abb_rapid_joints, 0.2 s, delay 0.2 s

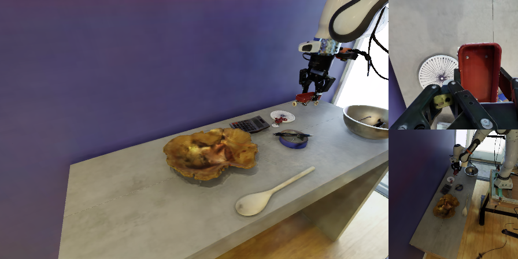R joints -21 21 18 -126 -9 147 -77, 551 -21 118, 0 2 -100, -99 17 1, 51. Camera 146 739 442, 74 -39 -54, -49 -87 -4
MoveAbsJ [-20.6,21.0,17.8,-126.4,-8.7,146.9,-76.6], vmax, fine, tool0;
g_MoveTo 50.6;

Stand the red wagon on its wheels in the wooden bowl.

MoveAbsJ [-14.8,19.7,18.0,-127.4,-10.0,146.9,-67.5], vmax, fine, tool0;
g_MoveTo 10.6;
